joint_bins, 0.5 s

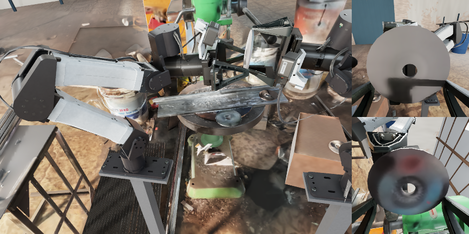R joints 33 48 22 40 -56 -78, 137 -29 829, 1 99 14, 0 -14 99, 95. L joints -45 50 24 30 45 -4, 120 -8 806, -1 -100 5, -100 1 2, 98. Camera -413 4 1065, 75 24 -61, 22 -97 -11

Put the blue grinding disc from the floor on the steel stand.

128 128 128 128 129 128 198 128 128 128 127 128 128 255
